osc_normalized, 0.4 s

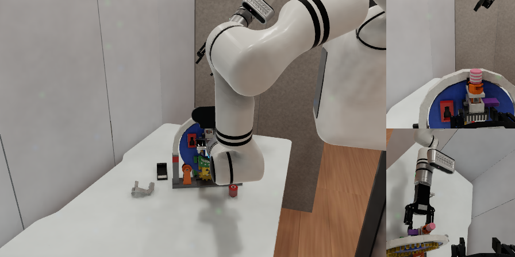R 373 -61 369, 34 72 -61, 77 17 62, 48. L 337 15 173, 39 -88 -27, -91 -41 2, 48. Camera 117 763 515, 32 -88 -37, -94 -34 0

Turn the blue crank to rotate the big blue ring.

[0.000, 0.000, 0.000, 0.000, 0.000, 0.000, -0.53, -0.037, 0.077, 0.027, 0.000, 0.000, 0.000, -0.53]
